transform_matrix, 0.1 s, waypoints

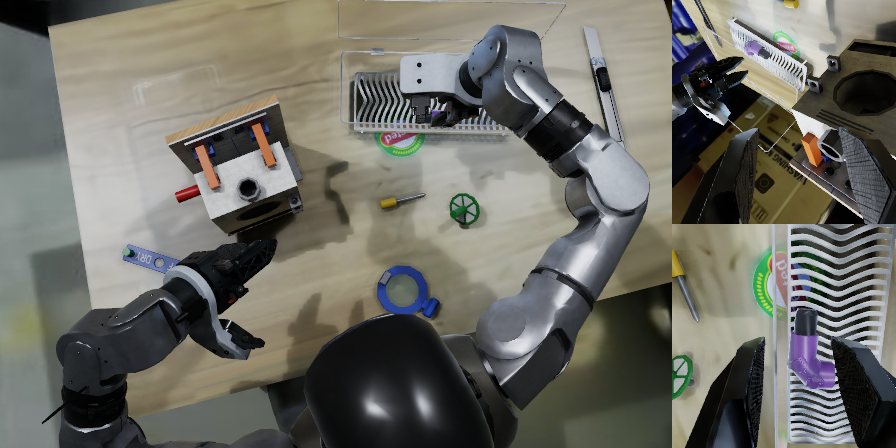R 302 -235 97, 14 29 -95, 88 -48 -2, 35. L 226 56 201, 25 -74 -62, 38 66 -65, 44. Camera 100 19 931, 15 -8 -99, -46 -89 0
right matrix: 0.456 0.879 0.139 0.302 0.831 -0.477 0.288 -0.235 0.320 -0.016 -0.947 0.097; gripper: 0.035
left matrix: -0.890 0.379 0.252 0.226 0.072 0.663 -0.745 0.056 -0.449 -0.645 -0.618 0.201; gripper: 0.044

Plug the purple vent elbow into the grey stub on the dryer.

right matrix: 0.471 0.871 0.139 0.309 0.836 -0.491 0.244 -0.240 0.281 0.001 -0.960 0.095; gripper: 0.034
left matrix: -0.852 0.443 0.280 0.226 0.112 0.675 -0.729 0.056 -0.512 -0.589 -0.625 0.201
